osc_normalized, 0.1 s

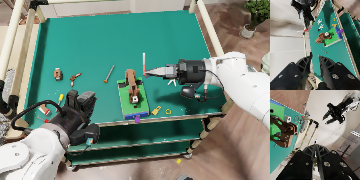R 548 -68 216, 10 99 -4, -42 8 90, 4. L 465 98 232, 79 -40 -47, -45 14 -88, 21. Camera 179 6 746, 51 -5 -86, -9 -100 1

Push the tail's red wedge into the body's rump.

[0.000, 0.000, 0.000, 0.000, 0.000, 0.000, 1.00, 0.001, -0.014, 0.004, -0.107, 0.039, 0.030, 0.51]
